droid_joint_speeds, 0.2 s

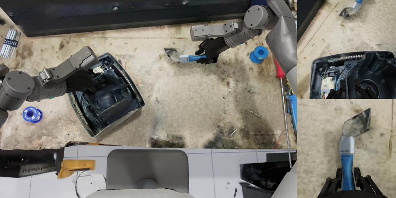R joints 86 40 -102 -59 36 4 71, 510 -186 44, -5 49 -87, 99 10 0, 24. L joints -44 70 38 -123 -64 60 -24, 396 137 155, 35 -58 -74, -86 -52 0, 16. Camera 163 -5 866, 23 0 -97, -1 -100 0

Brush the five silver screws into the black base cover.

[0.02, 0.01, -0.01, 0.03, -0.07, -0.14, 0.06, 1.00, -0.08, -0.20, 0.04, -0.01, 0.01, 0.15, 0.06, 1.00]
